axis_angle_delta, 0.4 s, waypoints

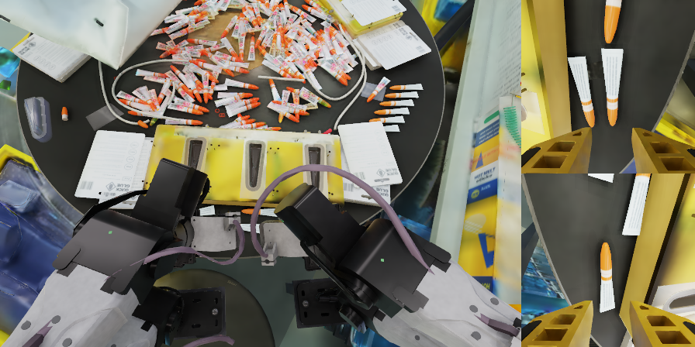R 134 -102 63, 37 1 -93, 93 5 37, 26. L 144 128 65, 25 1 -97, -97 1 -25, 29. Camera 49 15 568, 37 -6 -93, -7 -100 3

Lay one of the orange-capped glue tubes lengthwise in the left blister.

right position: -0.1 0.0 0.0; rotation: 0.49 -0.20 -0.85 0.3; gripper: 2.4
left position: 0.5 -0.3 -1.8; rotation: 0.55 0.82 0.15 0.2; gripper: 2.8
